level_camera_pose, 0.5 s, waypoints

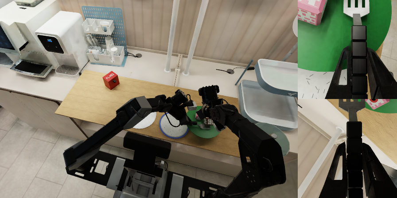R 286 653 408, 23 78 58, -83 47 -30, 16. L 229 771 386, 71 67 -20, 1 -29 -96, 16. Camera 904, 0 82 58, 100 0 0
R572663352523578558417547470016 L557693347571567480501471404016

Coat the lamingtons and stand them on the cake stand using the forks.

R572661346523578558417547469000 L557693347571567481501472404000
